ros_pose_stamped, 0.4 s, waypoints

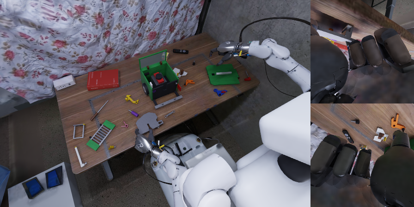R 529 -356 240, 17 0 -98, -98 0 -17, 63, tips -71 -126 234, -71 -203 233, -25 -142 141, -5 -144 132, 11 -151 128. L 375 249 20, 60 -29 -74, 43 90 -1, 64, tips -77 129 218, -83 209 221, -35 149 126, -22 154 116, -3 163 109. Camera 30 341 963, 46 -23 -86, -45 -89 0
right_pose: {position: {x: 0.5292, y: -0.3565, z: 0.2399}, orientation: {x: -0.706, y: 0.703, z: -0.061, w: 0.062}}
right_gripper: {position: 0.0634}
right_thumb: {thumb_x: -0.0708, thumb_y: -0.1259, thumb_z: 0.2336}
right_index: {index_x: -0.0710, index_y: -0.2033, index_z: 0.2327}
right_middle: {middle_x: -0.0250, middle_y: -0.1421, middle_z: 0.1415}
right_ring: {ring_x: -0.0052, ring_y: -0.1436, ring_z: 0.1316}
right_little: {little_x: 0.0110, little_y: -0.1510, little_z: 0.1279}
left_pose: {position: {x: 0.3745, y: 0.2486, z: 0.0197}, orientation: {x: 0.202, y: 0.911, z: -0.083, w: 0.350}}
left_gripper: {position: 0.0636}
left_thumb: {thumb_x: -0.0773, thumb_y: 0.1287, thumb_z: 0.2176}
left_index: {index_x: -0.0825, index_y: 0.2092, index_z: 0.2208}
left_middle: {middle_x: -0.0349, middle_y: 0.1494, middle_z: 0.1255}
left_ring: {ring_x: -0.0216, ring_y: 0.1537, ring_z: 0.1162}
left_little: {little_x: -0.0026, little_y: 0.1626, little_z: 0.1085}

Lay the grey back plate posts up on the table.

right_pose: {position: {x: 0.5294, y: -0.3563, z: 0.2401}, orientation: {x: -0.706, y: 0.703, z: -0.061, w: 0.063}}
right_gripper: {position: 0.0628}
right_thumb: {thumb_x: -0.0712, thumb_y: -0.1251, thumb_z: 0.2336}
right_index: {index_x: -0.0711, index_y: -0.2035, index_z: 0.2326}
left_pose: {position: {x: 0.3743, y: 0.2484, z: 0.0198}, orientation: {x: 0.202, y: 0.910, z: -0.084, w: 0.352}}
left_gripper: {position: 0.0204}
